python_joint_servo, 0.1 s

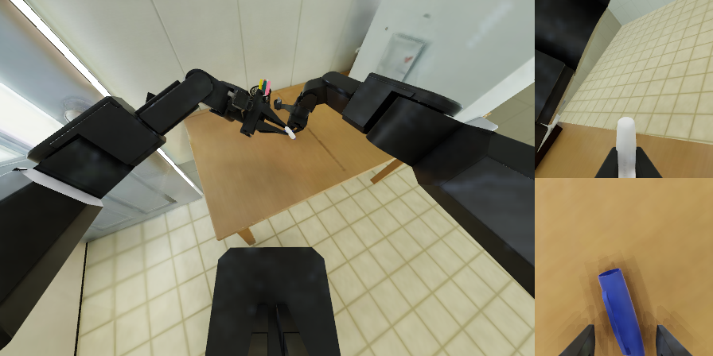R joints -68 8 71 -26 -47 56 53, 712 -81 19, 6 24 -97, 97 -25 0, 35. L joints 59 -27 -58 86 -2 -62 43, 497 -20 216, -41 -90 -18, -68 43 -60, 9. Torso joints 100. Base. Camera 220 25 470, 50 -1 -87, -1 -100 0
right.servo_j([-1.191, 0.138, 1.237, -0.460, -0.826, 0.980, 0.923])
right.gripper.move(0.035)
left.servo_j([1.023, -0.466, -1.007, 1.500, -0.039, -1.087, 0.748])
left.gripper.move(0.009)
torso.move(0.100)
base.move(0.000, 0.000, 0.000)

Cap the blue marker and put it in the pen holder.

right.servo_j([-1.194, 0.118, 1.248, -0.417, -0.802, 0.999, 0.881])
left.gripper.move(0.002)
